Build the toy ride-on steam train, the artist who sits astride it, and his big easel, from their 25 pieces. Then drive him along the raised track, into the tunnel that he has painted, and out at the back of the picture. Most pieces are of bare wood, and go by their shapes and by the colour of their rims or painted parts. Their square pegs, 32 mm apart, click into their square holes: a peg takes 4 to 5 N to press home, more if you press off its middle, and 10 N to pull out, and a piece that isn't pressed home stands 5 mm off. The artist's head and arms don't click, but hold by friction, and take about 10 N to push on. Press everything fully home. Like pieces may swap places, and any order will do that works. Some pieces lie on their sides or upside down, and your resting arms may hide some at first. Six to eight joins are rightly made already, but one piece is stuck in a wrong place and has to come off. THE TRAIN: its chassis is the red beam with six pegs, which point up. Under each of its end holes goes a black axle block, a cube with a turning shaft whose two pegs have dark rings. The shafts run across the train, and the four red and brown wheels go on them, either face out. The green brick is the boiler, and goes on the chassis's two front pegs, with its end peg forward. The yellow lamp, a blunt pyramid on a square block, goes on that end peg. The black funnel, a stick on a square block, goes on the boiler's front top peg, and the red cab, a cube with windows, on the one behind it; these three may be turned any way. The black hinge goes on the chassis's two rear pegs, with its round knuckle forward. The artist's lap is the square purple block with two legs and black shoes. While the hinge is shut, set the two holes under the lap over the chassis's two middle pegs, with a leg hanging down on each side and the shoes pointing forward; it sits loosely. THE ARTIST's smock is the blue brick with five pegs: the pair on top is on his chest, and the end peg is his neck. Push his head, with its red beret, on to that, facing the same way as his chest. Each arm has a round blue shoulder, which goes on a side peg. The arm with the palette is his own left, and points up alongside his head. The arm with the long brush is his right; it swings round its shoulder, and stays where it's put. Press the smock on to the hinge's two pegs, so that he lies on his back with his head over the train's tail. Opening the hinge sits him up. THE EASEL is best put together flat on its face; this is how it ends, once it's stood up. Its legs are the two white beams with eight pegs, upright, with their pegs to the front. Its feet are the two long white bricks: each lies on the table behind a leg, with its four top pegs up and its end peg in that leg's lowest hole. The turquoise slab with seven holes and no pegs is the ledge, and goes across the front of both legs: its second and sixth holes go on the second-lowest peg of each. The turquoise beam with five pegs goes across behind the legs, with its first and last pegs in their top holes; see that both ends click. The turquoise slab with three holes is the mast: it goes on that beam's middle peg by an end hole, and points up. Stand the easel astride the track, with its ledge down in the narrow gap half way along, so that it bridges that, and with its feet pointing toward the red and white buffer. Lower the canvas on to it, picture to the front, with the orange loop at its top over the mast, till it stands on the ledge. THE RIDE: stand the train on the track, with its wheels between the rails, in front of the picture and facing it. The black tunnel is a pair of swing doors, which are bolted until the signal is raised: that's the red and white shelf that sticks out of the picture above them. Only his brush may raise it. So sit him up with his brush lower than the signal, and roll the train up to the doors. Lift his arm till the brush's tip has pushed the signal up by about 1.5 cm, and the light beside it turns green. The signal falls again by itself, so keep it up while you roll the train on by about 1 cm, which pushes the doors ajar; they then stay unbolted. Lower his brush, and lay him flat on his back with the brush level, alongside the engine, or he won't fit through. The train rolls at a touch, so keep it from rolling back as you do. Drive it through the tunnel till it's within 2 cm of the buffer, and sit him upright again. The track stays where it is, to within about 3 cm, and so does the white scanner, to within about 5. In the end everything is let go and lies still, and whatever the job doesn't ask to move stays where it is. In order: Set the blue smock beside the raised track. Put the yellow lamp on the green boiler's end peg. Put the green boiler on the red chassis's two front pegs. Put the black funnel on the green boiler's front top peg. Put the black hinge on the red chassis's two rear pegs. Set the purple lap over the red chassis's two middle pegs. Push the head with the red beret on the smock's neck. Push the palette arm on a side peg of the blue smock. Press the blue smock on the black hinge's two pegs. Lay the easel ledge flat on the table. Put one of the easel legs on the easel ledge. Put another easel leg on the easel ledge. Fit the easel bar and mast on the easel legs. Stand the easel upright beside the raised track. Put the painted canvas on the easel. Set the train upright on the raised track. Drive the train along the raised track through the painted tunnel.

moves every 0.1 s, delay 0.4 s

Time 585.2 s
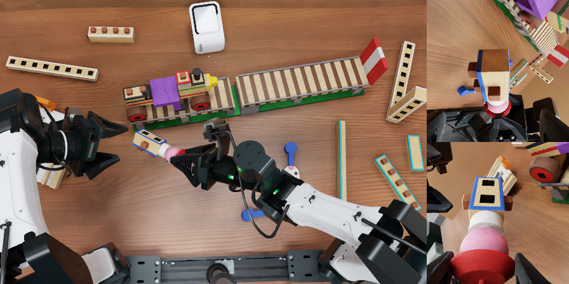C571 R481683303408527530539574555043 L454675307572564526534435568068

L510505492497502496500
L510505492497502496500
L510505492497502496500
L509505492497502496500
L509505492497502496500
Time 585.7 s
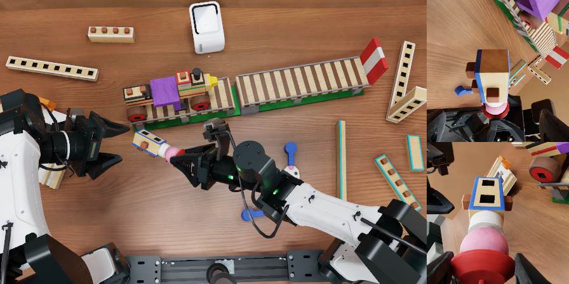C571 R481683303408526530539574555043 L454675307572564526533435569068

L510505492497502496500
L509505492497502496500
L509505492497502496500
L509505492497502496500
L509505492497502496500
L509505492497502496500
L508504493498502497500
L505503496
L503501498
L502501498
L502501498
L502501498
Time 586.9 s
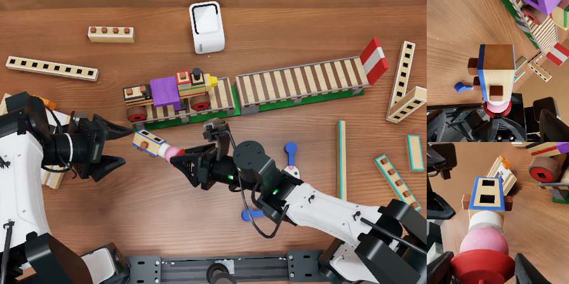C571 R481683303408527530539574555043 L456676306574563524532436570068

L502501498
L502501498
L502501498
L502501498
L501500498
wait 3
L509506502
L517513504500500499500
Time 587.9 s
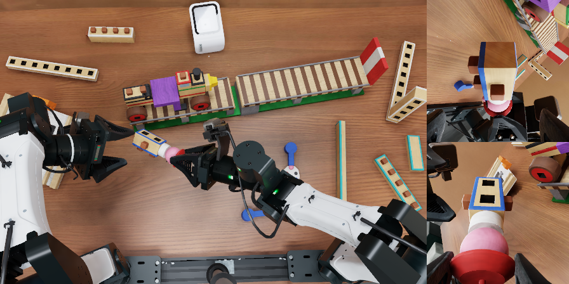C571 R481683303408527530539574555043 L457676306575562523532436570068

L521516505
L519514504496497497500
L515511503495496497500
L509506502495496497500
L507505502496497498500
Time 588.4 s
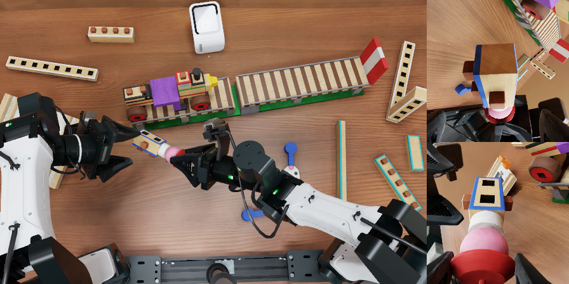C571 R481683303408527530539574555043 L461680307575562523535433566068

L507505504498498499500
L508506503
L507505503498498499500
L506505502497497500500
L506505503498497500500
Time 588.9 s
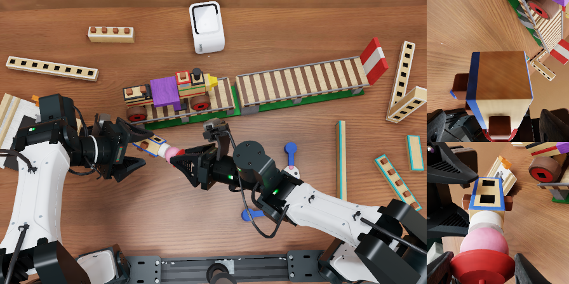C571 R481683303408527530539574555043 L466684308576561523533434568068

L505505502498498500500
L502504502497498500500
L500503502497498500500
L499502502
L499502502
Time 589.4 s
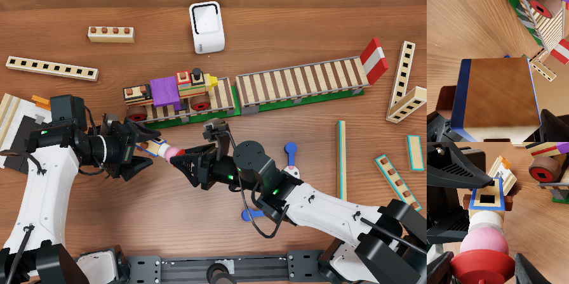C571 R481683303408527530539574555043 L469686309576560523532434568068

L499502502
L499502503
L499502502
L499502502
L499502502
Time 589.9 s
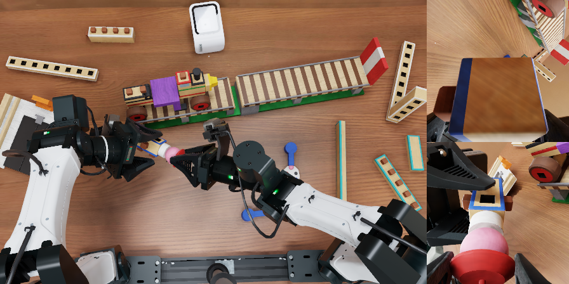C571 R481683303408527530539574555043 L470686308576560523531434569068

L499502502
L499502502
L499502502
L499502501
L499502501
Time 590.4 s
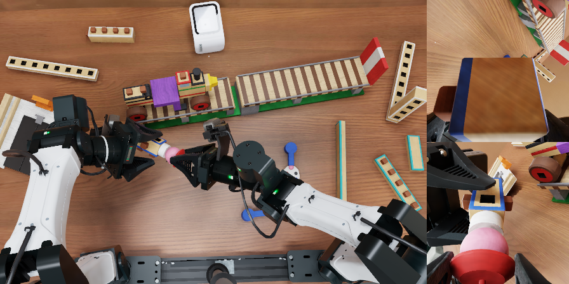C571 R481683303408527530539574555043 L470686308576560523531435569068

L499502501
L499502501
L499502501
L499502501
L499502501
L499502501
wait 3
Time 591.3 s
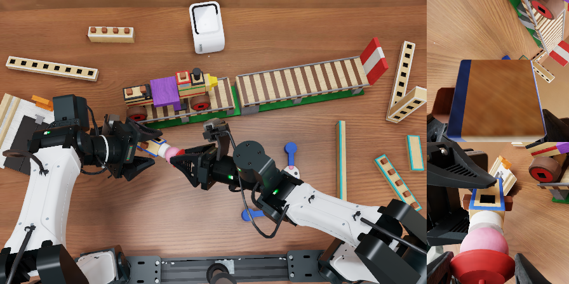C571 R481683303408527530539574555043 L470686309576560523530435570068

L499500500501500501460
L499500500501500500460
L500500500500500500460
L500500500500500500460
L500500500500500500460
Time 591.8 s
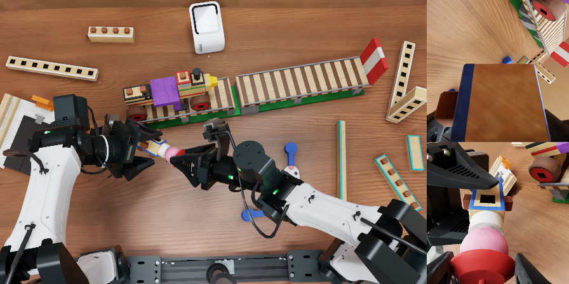C571 R481683303408527530539574555043 L469686309576561523531435570048

L500500500500500500460
hold
hold
hold
hold
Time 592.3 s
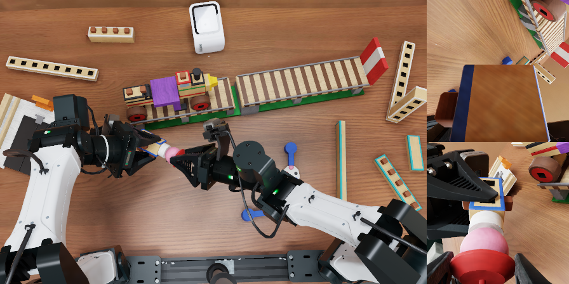C571 R481683303408527530539574555043 L469686309576561523531435570042

R500499500500500500528
R500500501500500500528
R500499501500500500524
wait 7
R509496498
R517493495
R524488491
R527484490
R524484504497503497500
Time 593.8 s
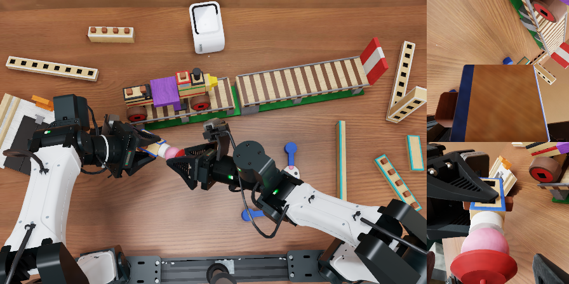C571 R482684303409528530540574554069 L469686309576561523531436570042

R521483519493508493500
R511478521497507497500
R509473528500508498487
R516486531496511494487
R523495535493513491493
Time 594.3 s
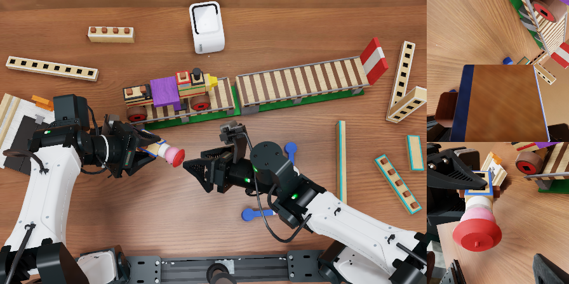C571 R493684303414539532550574545069 L469686309576561523531436570042

R524499536493514490500
R526505534491514489500
R528508532490514488500
R531508531490514488500
R532508529491513488500
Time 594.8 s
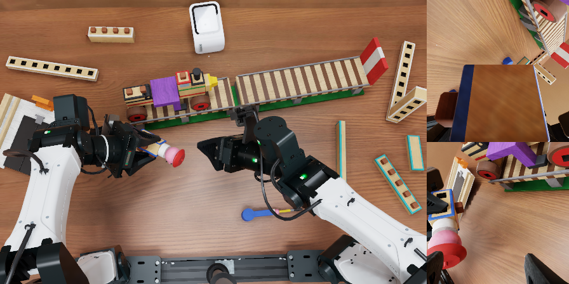C571 R500683313424553537564571529057 L469686309576561523531436570042

R534509526491513488500
R535510523490512488500
R536510521489512488500
R537510519489512488500
R538510516488511488500
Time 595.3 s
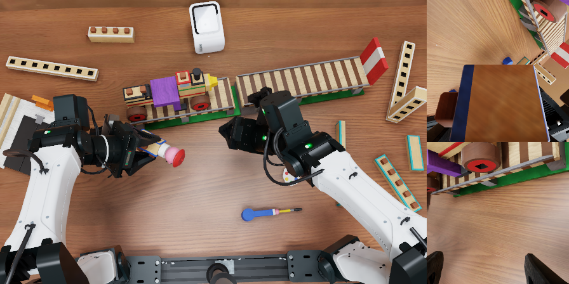C571 R514691322444575536580559502057 L469686309576561523531436570042

R539510513487511488500
R539510510487511489500
R539510508487510489500
R540509505486510489500
R540509504486510490500
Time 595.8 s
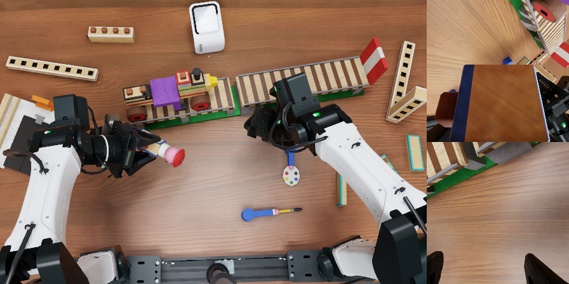C571 R530699325465591523588541476057 L469686309576561523531436570042

R538509502486509490500
R534508500487507492500
R527506501490506493500
R517509503495504495500
R509511505499502497500
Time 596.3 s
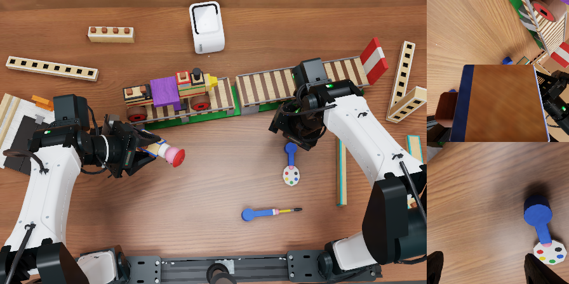C571 R546705324480598503588519456057 L469686309576561523531436570042

R505512503
R504513501499501499500
R505515497497501498500
R505516496497502498500
R505515496497502498500
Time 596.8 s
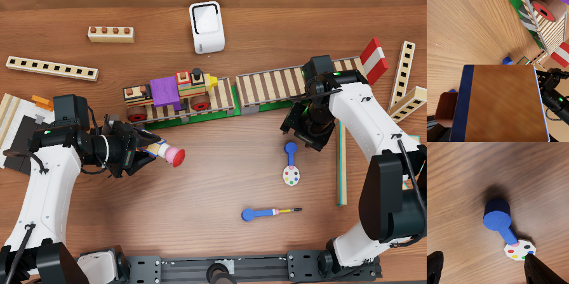C571 R552708324486599495587510451057 L469686309576561523531436570042

R504514495497502499500
R504513496497502499500
R504511496497502499500
R504508497498502499500
R504507497
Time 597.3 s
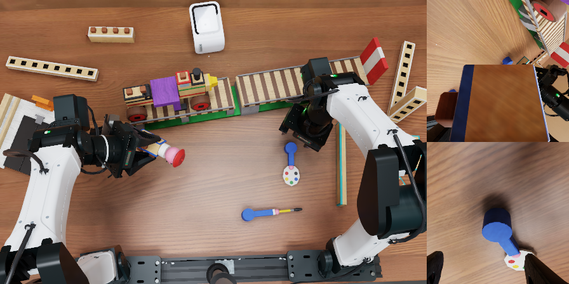C571 R552712323486599494587509451057 L469686309576561523531436570042

R504506497
R504506497
R504505497
R504505497
R504505497
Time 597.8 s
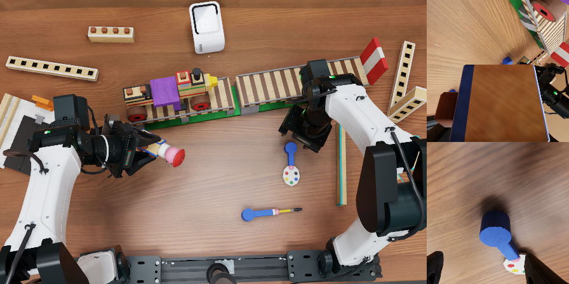C571 R552713323486599493587509451057 L469686309576561523531436570042

R504505497
R504505497
R503505498
R502504499
R501502499
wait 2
R500509499
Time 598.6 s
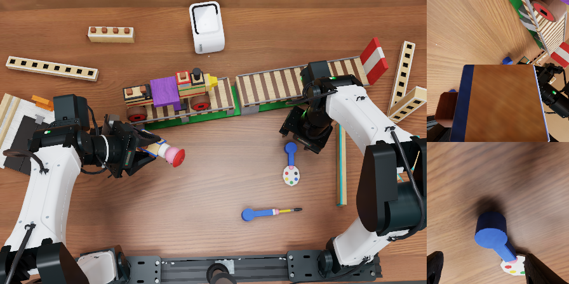C571 R553715323487599492587508451057 L469686309576561523531436570042

R500515498500501499500
R499518497
R499512496
R499509498
R498508499
R498510499
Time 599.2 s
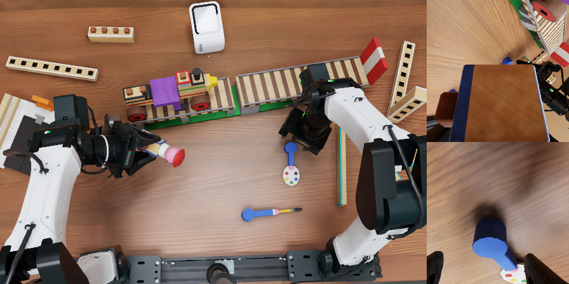C571 R553718323487599493586508450057 L469686309576561523531436570042

R498510497
R497509497
R497509498
R497507498
R497504498
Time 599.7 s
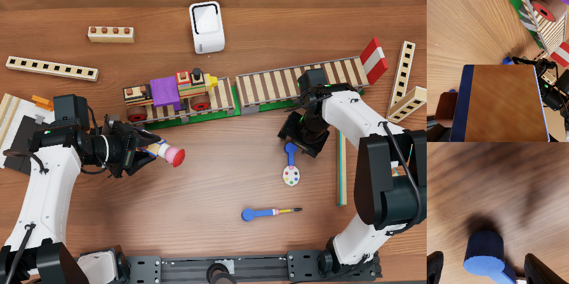C571 R553722322488599493586507449057 L469686309576561523531436570042

R497502498
R497501499
R497501499
R497501499
R497501499
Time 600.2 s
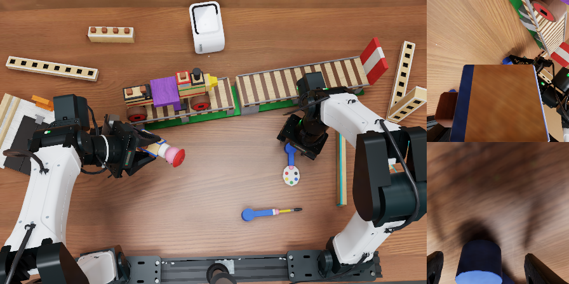C571 R553724322488599493586507449057 L469686309576561523531436570042

R497501499
R497501499
R498500499
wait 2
R500500500501500500460
R500500500501500500460
R500499500501500500464
R499498500501500500472
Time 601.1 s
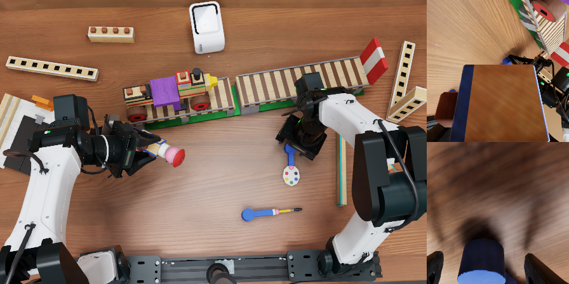C571 R553725322488599493586507449057 L469686309576561523531436570042

R499498500501500500472
R500498500501500500472
R500498500
R499498500
hold
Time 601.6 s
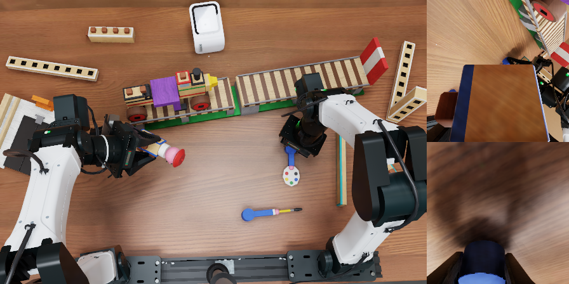C571 R553725322488599493586507449029 L469686309576561523531436570042

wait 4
R500484500
R499469500
R499469503
R491468511507493505490 L504499498507504502490
R484471510508487509490 L508498495513509504490
R479471503508481513490 L511497492518513505490
R475469502509478516490 L512496491521514506490
R474468500510476517490 L511497492522515506490
R473469497509475517490 L511498491521515506490
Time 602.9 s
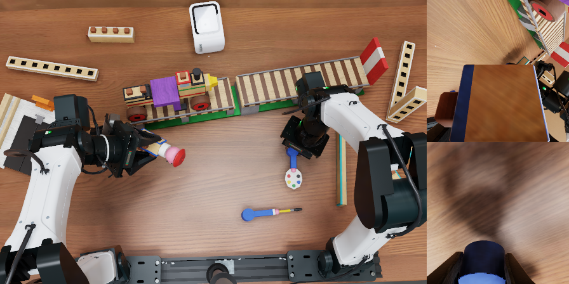C571 R552720318488599489588505452029 L471686309576561523533433566042

R473470494509475517490 L511498491522515506490
R474471493509475518490 L511498491522515506490
R474470492510476518490 L511498490522515507490
R475470490510476518490 L510498491522515507490
R475470487510476518490 L509499491523514507490
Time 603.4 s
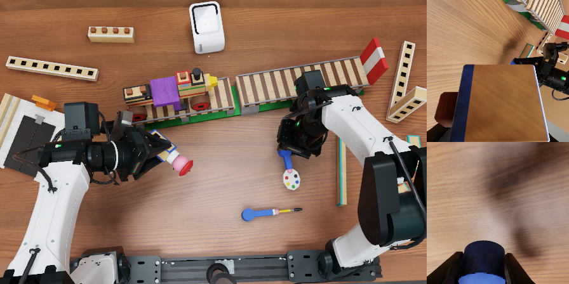C571 R544713316475596490595522477029 L476685306577559525548421539042

R476471486510476519490 L508500492523514507490
R476472485511476519490 L509500491523514507490
R476471485511476519490 L508500491523514507490
R477470484512477519490 L508500491523513507490
R478470484512477520490 L507501491523513507490
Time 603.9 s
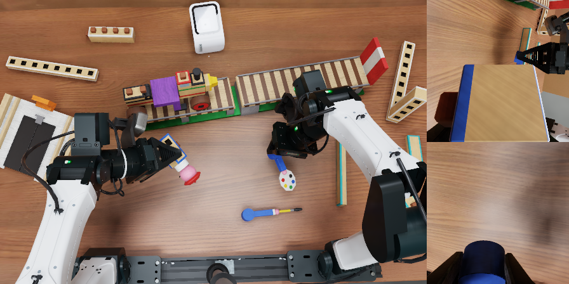C571 R536705312461591490591540506029 L481683302579556526557418506042

R479469483513478520490 L507501491523513507490
R478469482513478520490 L507501492523513507490
R479468482514478520490 L507501492524513506490
R479468482514479520490 L507501492524512506490
R480468482514479521490 L507501491524512506490
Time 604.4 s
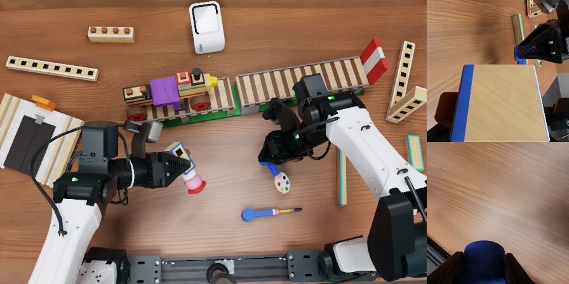C571 R530697306447584487577554534029 L486682298581552527558424472042

R481468481514479521490 L507500491524512506490
R482467481515480521490 L506501491524511506490
R483467480516481522490 L506501492524511506490
R484466480516481522490 L505501492524511506490
R484466480516482522490 L505501492524511505490
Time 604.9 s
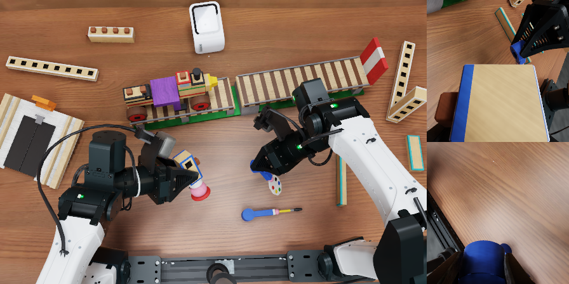C571 R524689299436575483555560558029 L490681293584547527553439441042

R484466480517482523490 L505502492525510505490
R486465479517483523490 L506501491525510505490
R487465479517483523490 L506501491525510505490
R488466480517484523490 L505501493524509504490
R490472485513488518490 L502503497517506504490
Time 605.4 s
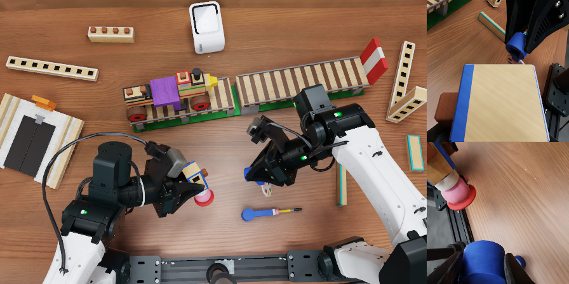C571 R519681292426564479527557577029 L493680289587542526543462418042

R487480489509492514490 L500503498513504503490
R485486492506496510490 L500503500511502503490
R484489493503498508490 L501502499510502502490
R487489493499499507490 L501502499509502502490
R489489493498500506490 L500503500507501502490
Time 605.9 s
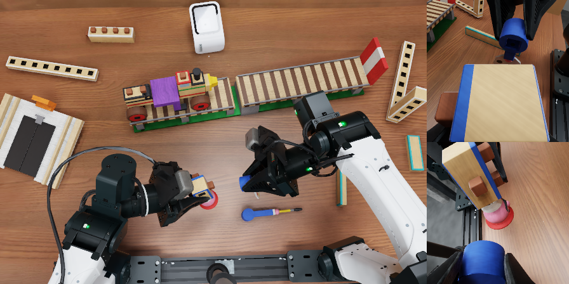C571 R516674286419553475504547588029 L496679285589537525532485406042

R490489494498500505490 L500503501507500502490
R490489494498500505490 L500502501507500502490
R490490494499500505490 L499502501507500502490
R493490495498500505490 L499502502505500502490
R496490495498500504490 L499503503504499502490
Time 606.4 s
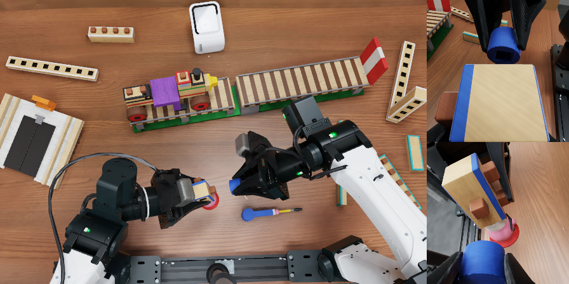C571 R511674285418551475499543590029 L497679283590535524528494404042

R498489497499500504490 L499502503503499502490
R498489497500500504490 L499502503502498502490
R498489497500500504490 L498502503502498502490
R498490497500499504490 L498503504502498502490
R499490497500499504490 L498503504502498502490
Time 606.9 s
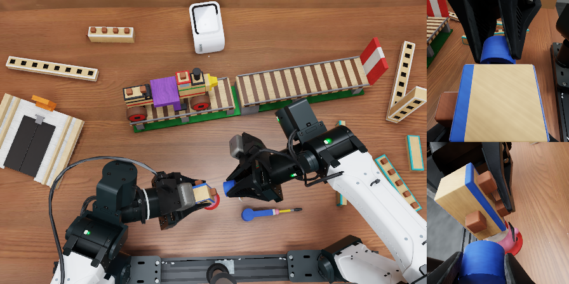C571 R508674284417550474499544590029 L497679283591534524526499403042

R499490497501499504490 L498503504502498502490
R499490497501499504490 L498502504502498502490
R499490497501499504490 L498502504501498502490
R499490497501499504490 L498502504501498501490
R499490497501499504490 L498501504502497501490
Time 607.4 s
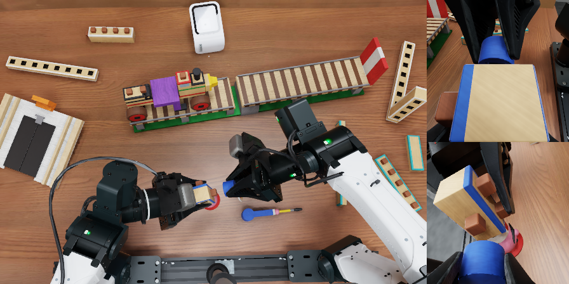C571 R508674284417550475500545589029 L497679282591534524525499403042

R499491497500499504490 L498501503502497501490
R499493498500499503490 L498502504501497501490
R499495499 L498503504500498502490
R499496499 L498503504500498502490
R500496499 L498502504501497501490
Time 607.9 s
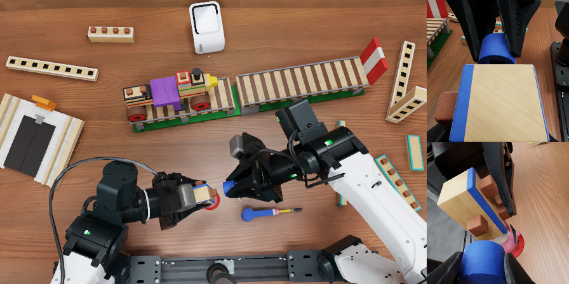C571 R508673284416549475499544590029 L497679282591534524525500403042

R500496500 L498501504502498501490
R500496500 L498502504501498501490
R499496500 L498502504
R499496500 L498501503501498501490
R499496500 L498501503501498501490
R499496500 L498501503501498501490
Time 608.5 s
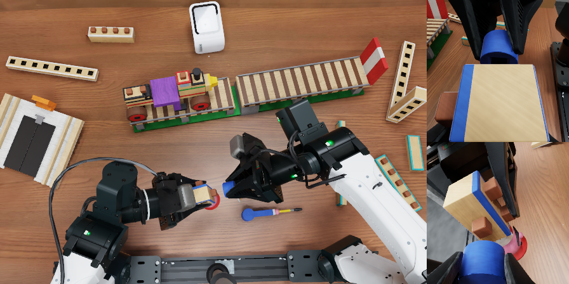C571 R508672283416548474498545589029 L497679282591534524525500403042

R499496500 L498501504501498501490
R499496500 L498501504501498501490
R499496500 L499501503
R497496498 L499501503
R495495497 L498501503
R494495496501501500490 L498501503501498501490
R494497496 L498501503
R497500497498503497490 L499501503
R500505499497503496490 L499501503
R501507501498503496490 L498501503
R501507502499502497490 L498501503501498501490
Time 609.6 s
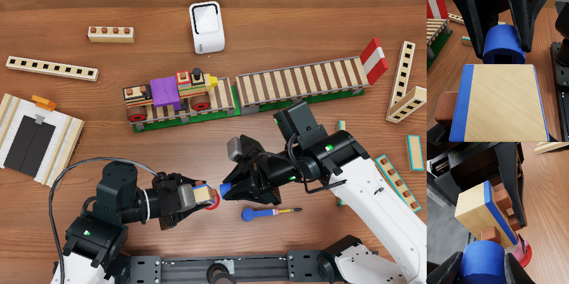C571 R506669282415546474495542591029 L497679282591534524525500403042

R501507502499502497490 L498501503
R501506502 L499501503
R501506502 L499501503
R501506502 L499501503
R501506502 L498501504501498501490
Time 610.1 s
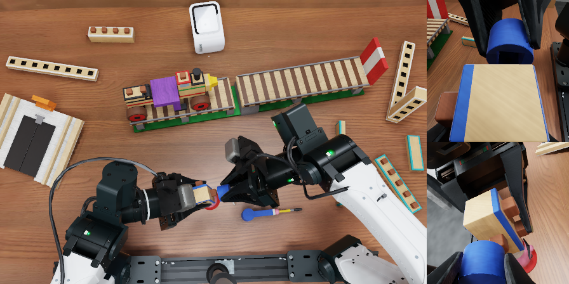C571 R505669281415547474497543590029 L497679282591534524525500403042

R501506502 L498501503501498501490
R501506501 L498501503501498501490
R501504501 L498501503
R501502501 L498501503
L499501503
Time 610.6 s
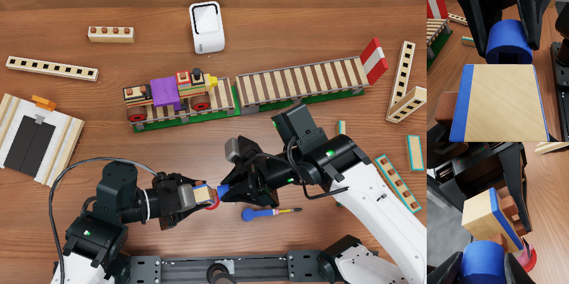C571 R505669281416548475498544590029 L497679282591534524525500403042

L499501503
L498501503
L498501504501498501490
L498501503
L499501503
L499501503
L498501503
L498501504501498501490
L498501503
L499501503
L499501503
L498501503
R499502500 L497501503501498502490
R498503501501499498490 L497502503
R496503501 L497502503
R494503500 L498501503
R493500500 L498501503
R494500500 L498501503
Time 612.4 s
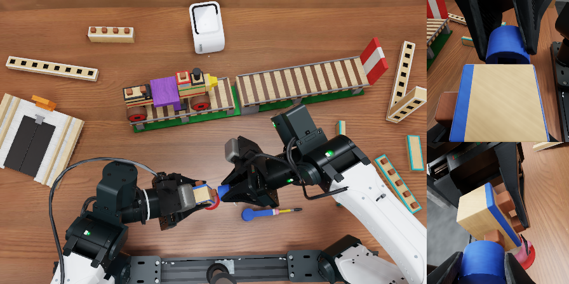C571 R506670281416549475499544590030 L497679282591535524525500403042

R496501501 L498500502
R497503502 L498500502
R497504503 L498500502
R497505504500501500490 L499500502500499501490
R498504503 L499500502
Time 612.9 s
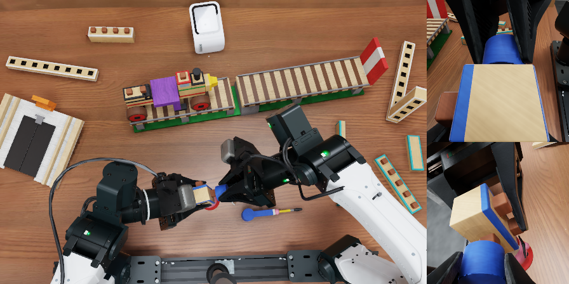C571 R504671282417550475499543590030 L497679282591535524525501403042

R499503501 L498500503
R499503500 L499499502
R499503500 L499498501
R499503500 L499498501
R499503500 L499498501
